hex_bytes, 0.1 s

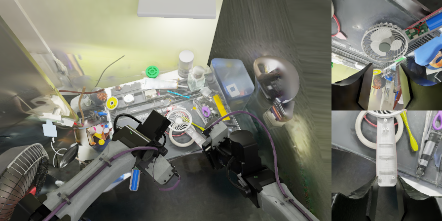R 135 785 229, -49 62 61, 79 0 62, 28. L -89 760 234, 3 98 19, -67 17 -72, 43. Camera 846, 0 90 43, 100 1 0

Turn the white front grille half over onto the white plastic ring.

7DE7FC8147F97F280AFFF80080080080080080082E
